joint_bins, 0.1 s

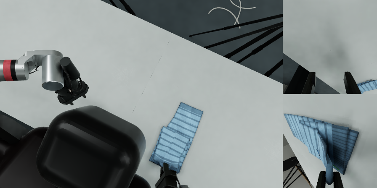R joints 35 -37 21 -118 -6 5 28, 119 -216 62, 63 15 -76, -77 2 -63, 11. L joints -34 76 -37 -125 70 73 -23, 209 241 148, 1 -1 -100, 87 -50 1, 44. Camera 156 -86 1131, 19 10 -98, 45 -89 0

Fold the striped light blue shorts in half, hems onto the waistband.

128 128 128 128 128 128 128 0 128 128 128 128 128 128 128 223
